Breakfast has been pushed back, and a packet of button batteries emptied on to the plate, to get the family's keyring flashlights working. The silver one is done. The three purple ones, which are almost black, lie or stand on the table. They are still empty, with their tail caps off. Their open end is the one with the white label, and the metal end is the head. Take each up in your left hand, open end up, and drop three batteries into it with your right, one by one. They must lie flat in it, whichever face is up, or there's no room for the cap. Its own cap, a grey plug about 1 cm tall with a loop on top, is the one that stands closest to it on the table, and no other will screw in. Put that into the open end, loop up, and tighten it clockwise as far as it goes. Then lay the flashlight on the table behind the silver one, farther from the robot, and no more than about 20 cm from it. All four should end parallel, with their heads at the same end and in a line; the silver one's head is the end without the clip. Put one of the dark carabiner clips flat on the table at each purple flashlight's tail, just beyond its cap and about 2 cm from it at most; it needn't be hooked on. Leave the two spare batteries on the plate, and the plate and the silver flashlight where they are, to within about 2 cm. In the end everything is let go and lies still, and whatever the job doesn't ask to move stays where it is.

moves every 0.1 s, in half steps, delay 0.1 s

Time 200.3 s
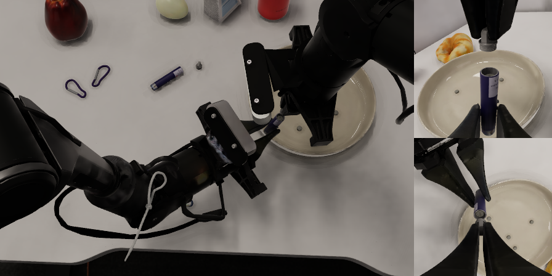C566 R526643329484598511471485595003 L522660330577531556553519417012

R500508504515414489500
R500514504510454493500
R500520504504486498500
R498524504
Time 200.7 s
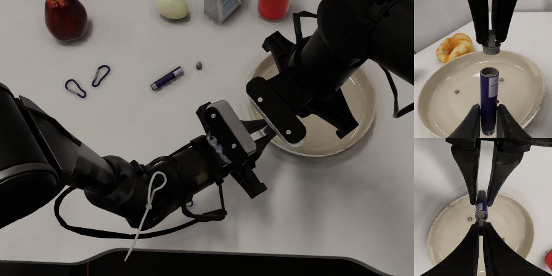C566 R526643329484598510438482577003 L522660330577531556553519417012

R498526504
R500522502
R500522502
R500524502
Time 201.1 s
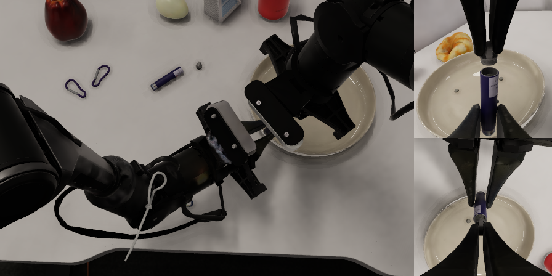C566 R525645329484598510438482576003 L522660330577531556553519417012

R498526502
R498522502 L500496502
R500514500 L500496502
R500510500 L500496500
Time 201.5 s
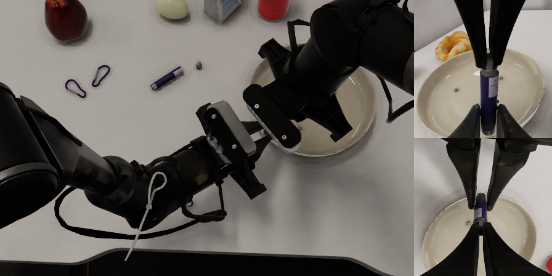C566 R525648329484598510438482576003 L522660330577532556553519417012

R500510500 L500496500
R500510500
R500510500 L500496502
R502508500 L500496500
R502506500 L502494500
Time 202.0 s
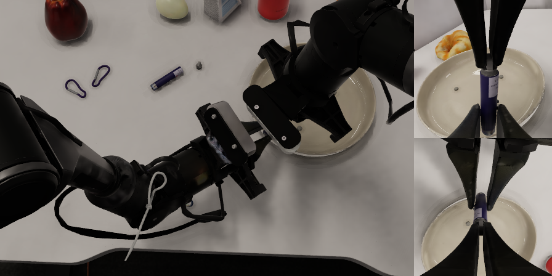C566 R525648330484598511438481576003 L522661330576532556553519417012

R502504500 L502494500
R502504500 L502492500
L502492500
L502492500
L502492500
L502494500
L502494502
L502494500
L502494500
L502494500
L502494500
L502494502
L502496502
L502496500
L502496500
L502496500
R500500498492532502490 L502496500
R502502498486566507498 L502496500
